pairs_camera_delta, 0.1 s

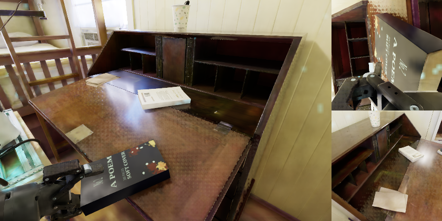R -150 163 373, 82 -9 57, -18 89 41, 72. Camera 292, -1 -88 -48

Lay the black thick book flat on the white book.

position x=+4 y=+2 z=+0 rotation rx=-1.3 ry=+0.3 rz=+1.7 grip=-7
